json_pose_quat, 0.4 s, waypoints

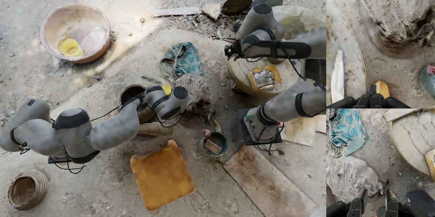R 330 -442 529, 0 0 -100, -30 -95 0, 35. L 73 -100 348, 0 -1 -100, -34 -94 1, 0. Camera -230 -1 1448, 30 -1 -95, -9 -100 -2
{"right": {"position": [0.330, -0.442, 0.529], "rotation": [0.000, 0.988, -0.154, -0.001], "gripper": 0.035}, "left": {"position": [0.073, -0.100, 0.348], "rotation": [0.007, 0.985, -0.174, 0.001], "gripper": 0.000}}

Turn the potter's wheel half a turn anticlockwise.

{"right": {"gripper": 0.034}, "left": {"position": [0.108, -0.099, 0.347], "rotation": [-0.003, 0.985, -0.174, 0.004]}}
